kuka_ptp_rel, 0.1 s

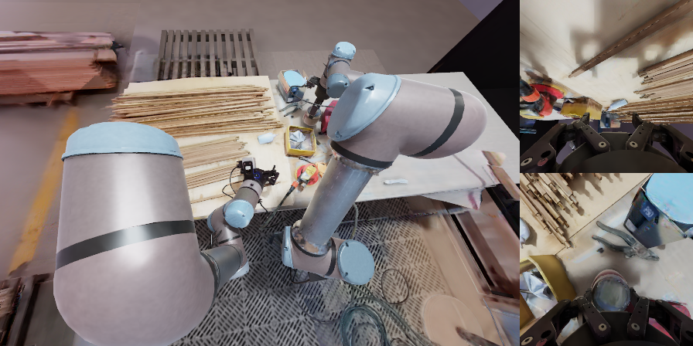R joints 70 -57 86 -120 -90 108, 677 -415 68, -1 0 -100, 79 -62 0, 76. L joints 11 -61 142 -218 -48 -31, 398 -106 94, 76 -41 -50, 47 88 0, 87. Camera 92 -5 751, 37 -11 -92, -13 -99 6

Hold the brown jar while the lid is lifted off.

R: PTP_REL {A1 0.27, A2 -1.49, A3 -0.44, A4 1.96, A5 0.10, A6 -1.01}
R: GRIP(36.0)
L: GRIP(87.4)
